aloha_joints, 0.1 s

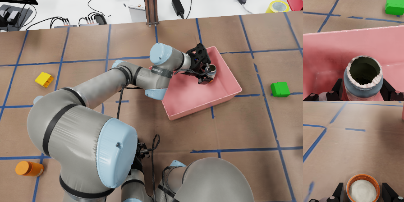R joints 146 -43 124 144 -126 30, 357 110 16, 80 15 -58, 18 -98 0, 58. L joints -115 -145 -75 -20 54 45, 646 -244 50, 13 -70 -70, -98 -18 0, 58. Camera 175 -23 820, 41 5 -91, -2 -100 -6
[-2.005, -2.522, -1.310, -0.342, 0.950, 0.780, 0.67, 2.542, -0.748, 2.157, 2.510, -2.201, 0.515, 0.67]

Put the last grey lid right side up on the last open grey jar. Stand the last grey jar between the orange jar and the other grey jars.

[-2.005, -2.522, -1.310, -0.342, 0.950, 0.780, 0.20, 2.542, -0.756, 2.158, 2.515, -2.200, 0.517, 0.20]
